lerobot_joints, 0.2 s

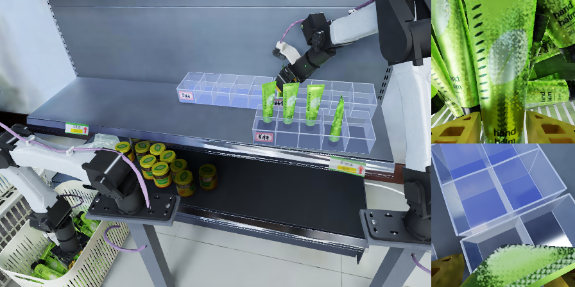R joints 23 124 93 -24 -24 -29, 465 -39 533, 32 58 -75, 87 -50 -2, 55. L joints 82 174 71 17 -7 17, 21 612 107, -11 8 -99, 90 -41 -13, 31. Camera -416 1 1016, 75 17 -64, 16 -98 -8
{"right_j1.pos": 22.9, "right_j2.pos": 123.6, "right_j3.pos": 92.5, "right_j4.pos": -24.2, "right_j5.pos": -24.4, "right_j6.pos": -29.2, "right_grip.pos": 59, "left_j1.pos": 82.1, "left_j2.pos": 174.4, "left_j3.pos": 71.4, "left_j4.pos": 17.0, "left_j5.pos": -7.0, "left_j6.pos": 16.8, "left_grip.pos": 33}

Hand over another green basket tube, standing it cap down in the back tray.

{"right_j1.pos": 21.1, "right_j2.pos": 117.5, "right_j3.pos": 90.5, "right_j4.pos": -26.5, "right_j5.pos": -25.8, "right_j6.pos": -30.4, "right_grip.pos": 60, "left_j1.pos": 81.4, "left_j2.pos": 164.6, "left_j3.pos": 66.9, "left_j4.pos": 14.9, "left_j5.pos": -7.0, "left_j6.pos": 16.1, "left_grip.pos": 0}
